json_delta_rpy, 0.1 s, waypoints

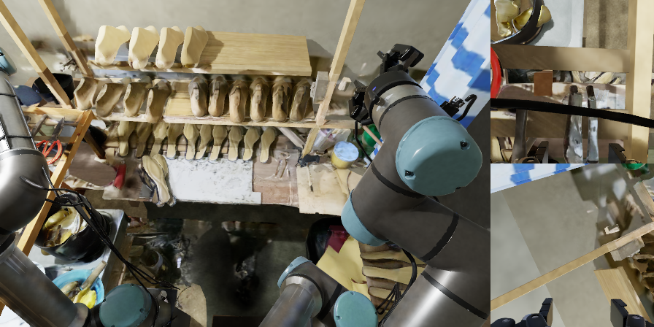R 372 -252 689, 93 -8 -35, -28 47 -84, 59. L 507 811 344, 7 0 -100, 2 100 0, 62. Camera -91 -33 1047, 56 4 -83, 4 -100 -1

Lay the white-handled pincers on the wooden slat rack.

{"right": {"position": {"x": -0.6, "y": -0.7, "z": 0.6}, "rotation": {"roll": 0.0, "pitch": 0.1, "yaw": -0.2}}, "left": {"position": {"x": -34.9, "y": -39.0, "z": 62.5}, "rotation": {"roll": -0.2, "pitch": -10.9, "yaw": 0.5}, "grip": 0.91}}
